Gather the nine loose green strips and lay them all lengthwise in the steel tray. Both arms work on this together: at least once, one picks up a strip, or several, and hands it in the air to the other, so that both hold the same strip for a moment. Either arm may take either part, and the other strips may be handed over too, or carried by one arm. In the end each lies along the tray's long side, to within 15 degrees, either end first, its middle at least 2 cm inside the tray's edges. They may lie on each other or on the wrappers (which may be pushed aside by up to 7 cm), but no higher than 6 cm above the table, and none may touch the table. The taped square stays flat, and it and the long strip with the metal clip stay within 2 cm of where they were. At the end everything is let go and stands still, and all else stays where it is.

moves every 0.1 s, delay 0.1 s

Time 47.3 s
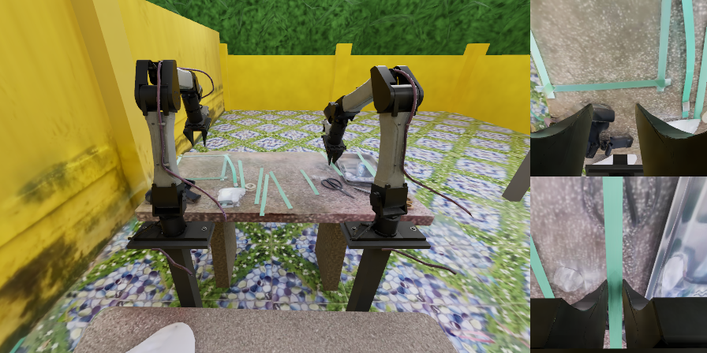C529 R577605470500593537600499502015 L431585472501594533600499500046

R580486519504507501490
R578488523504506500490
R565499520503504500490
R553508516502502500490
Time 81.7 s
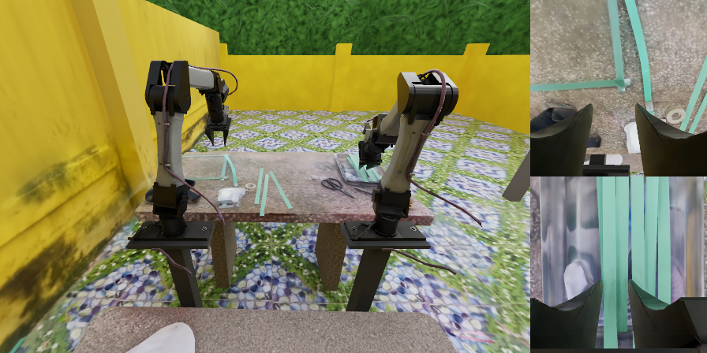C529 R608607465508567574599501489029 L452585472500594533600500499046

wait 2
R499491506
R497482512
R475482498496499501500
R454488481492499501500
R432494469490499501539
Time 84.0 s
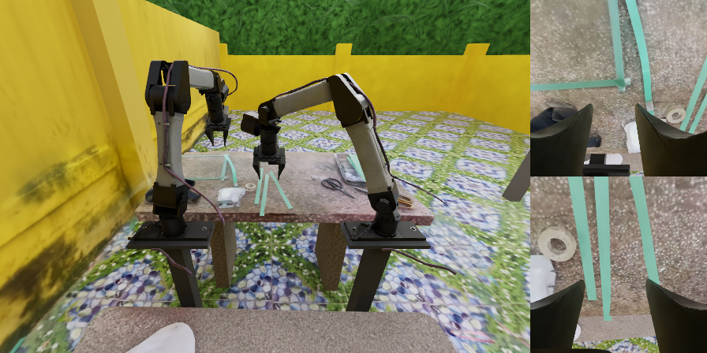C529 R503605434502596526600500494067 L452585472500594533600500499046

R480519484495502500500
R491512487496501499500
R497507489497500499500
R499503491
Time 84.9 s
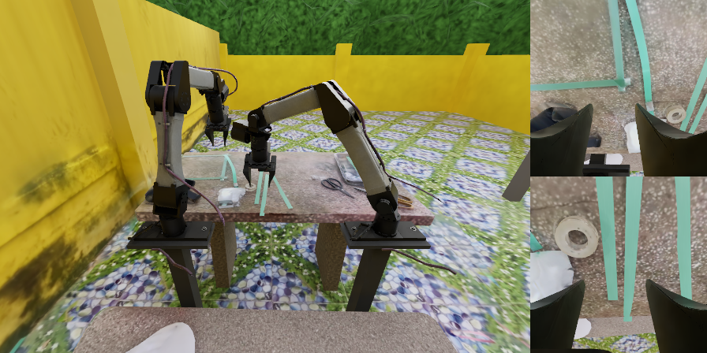C529 R496609430501597522600501492067 L452585472500595533600500499046

R501502497
R502502498
R502502499
R502502499
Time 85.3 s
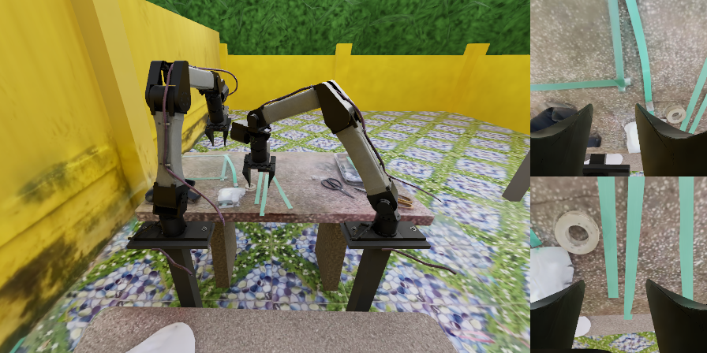C529 R496610429501598522600500493067 L452585472500595533600500499046

R501502499
R501502499
R501502500
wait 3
R504505500
R507509499
R509513499
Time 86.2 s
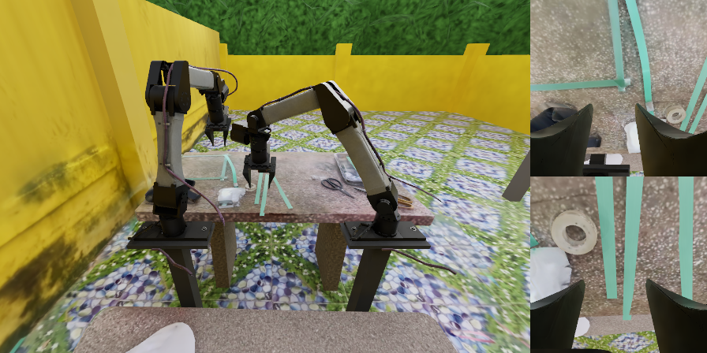C529 R497611429502598521600499493067 L452585472500594533600500499046

R505510501
R502507503
R501506503
R501506503
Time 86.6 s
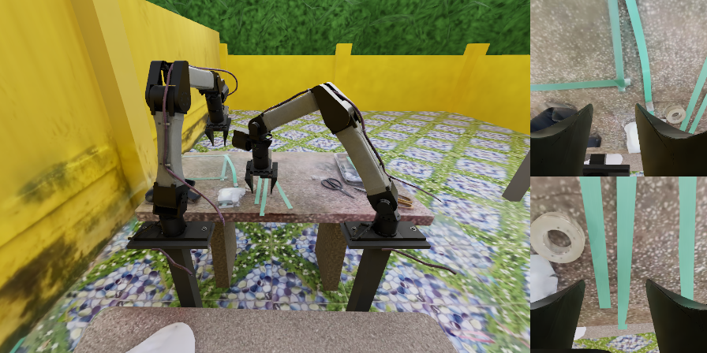C529 R498616428503598520600498493067 L452585472500594533600500499046

R501507503
R501508503
R502509503
R502507502
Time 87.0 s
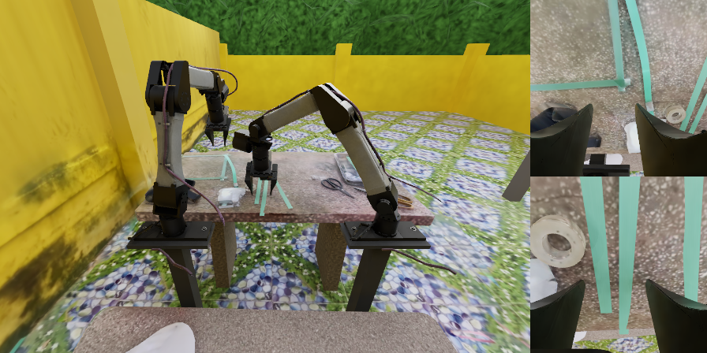C529 R498617428502598521600499493067 L452585472500594533600500499046

R503506502
R503504502
R503504502
R503504502
R503504502
R503504502
R503504502
R503504502500500499460
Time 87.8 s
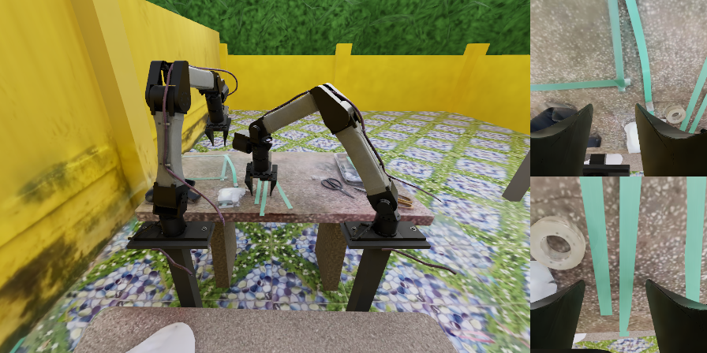C529 R498618428502598521600499493067 L452585472500594533600500499046

R503504502500500499460
R503504502500500499460
R503504502500500499470
R503504502500500499471
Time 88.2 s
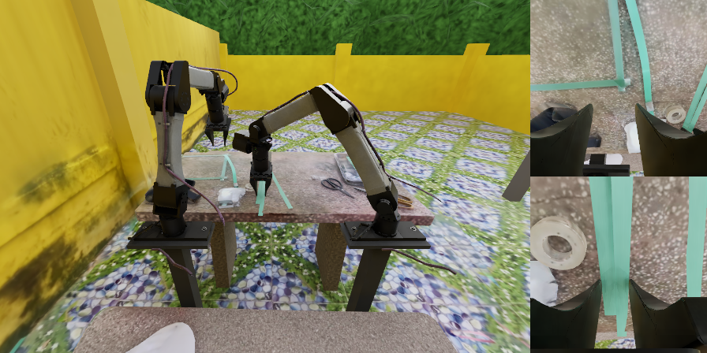C529 R497618428502598521600500493030 L452585472500594533600500499046

R503504501500500499471
R503504500500500499471
R503504500
R503504500
R503504500
R502504500
R503504500
R503504500
R502504500
R503504500
R502499500
R501495501502500499490
R500488501
R500482502503500499490
R497472506504500500490
R489462509504500502490
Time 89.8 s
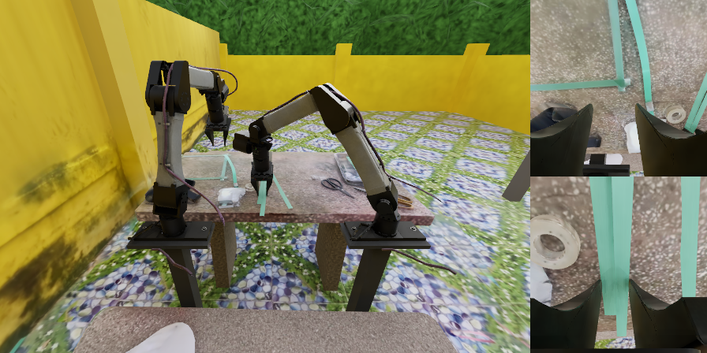C529 R499618427505598520600497493029 L452585472500594533600500499046

R486451510505500504490
R489446508506500505490
R506460510505500504490
R519470514506500505490
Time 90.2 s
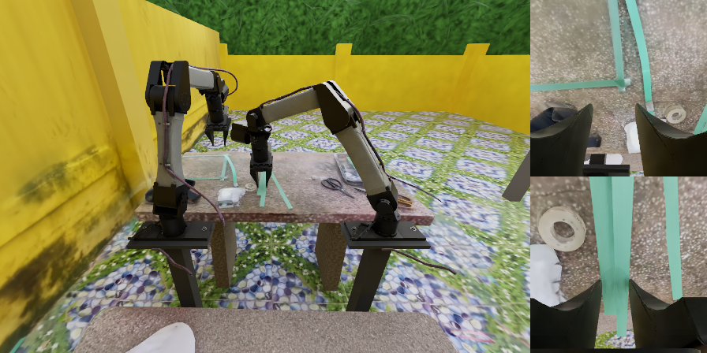C529 R499609428507598520600495493029 L452585472500594533600500499046

R544473523505500505490
R564473532505501505490
R575473537504500505490
R576476535503498504490
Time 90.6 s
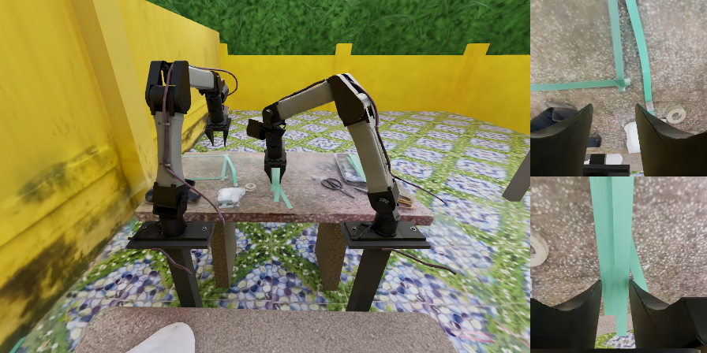C529 R515607434507598520599495489029 L452585472500594533600500499046

R573479531502496504490
R572481530502495504490
R572482529502494504490
R572482530503494504490
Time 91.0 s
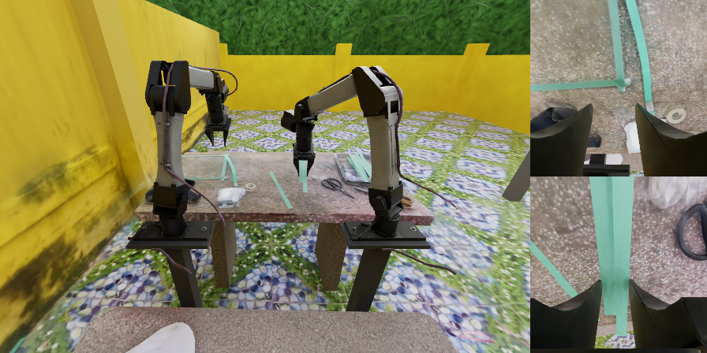C529 R543605445507598519599495485029 L452585472500594533600500499046

R571482530503493504490
R571483531504493504490
R571483531504492504490
R571483532504492503490
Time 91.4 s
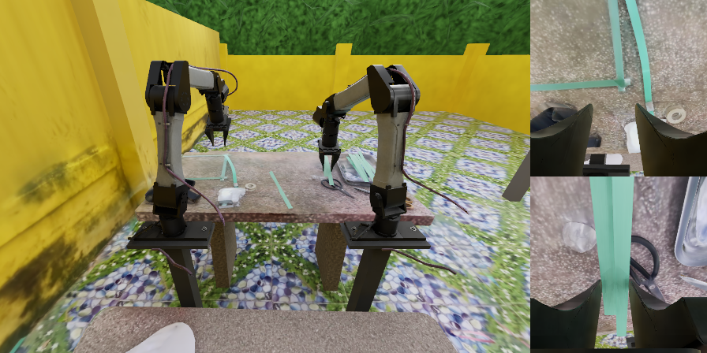C529 R569605454506598516598497482029 L452585472500594533600500499046

R568484534505492503490
R565487537505492502490
R553498531503492502490
R542505527503493502490
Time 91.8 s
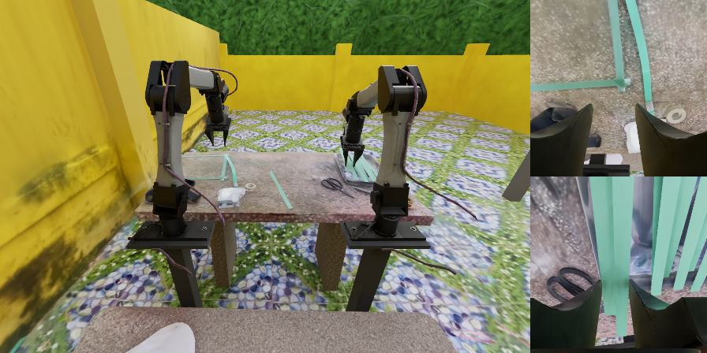C529 R594604463505598517598498482029 L452585472500594533600500499046

R526507521504493502490
R515504519505494502490
R506496515506496502514
R502492512505497502513
